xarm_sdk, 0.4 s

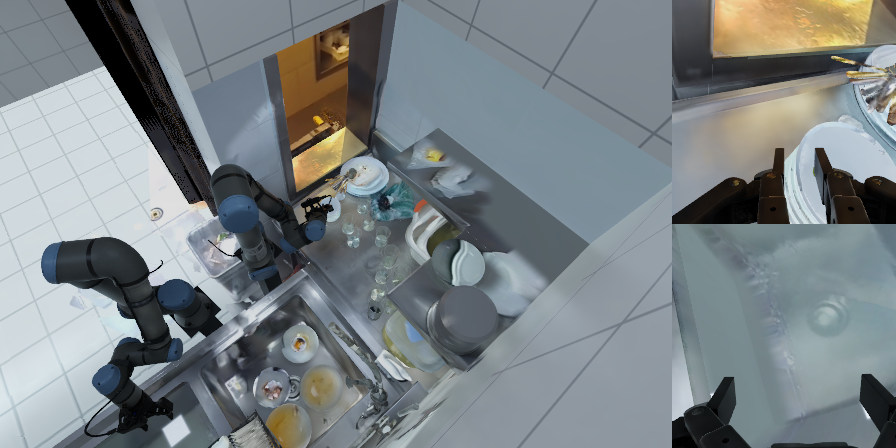R 263 -515 428, 45 -10 -89, -44 -89 -12, 88. L 102 508 483, -49 61 -63, 54 77 33, 24. Camera 755 -151 1900, -33 39 -86, 75 66 1
right.set_servo_cartesian([263.0, -515.2, 428.1, -172.2, -26.6, -29.7])
right.set_gripper_position(850)
left.set_servo_cartesian([101.6, 508.0, 483.5, 152.5, -45.2, 165.4])
left.set_gripper_position(230)

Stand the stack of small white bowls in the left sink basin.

right.set_servo_cartesian([262.9, -515.1, 428.0, -172.2, -26.7, -29.7])
left.set_servo_cartesian([101.7, 509.1, 473.3, 160.5, -32.6, 156.1])
left.set_gripper_position(233)
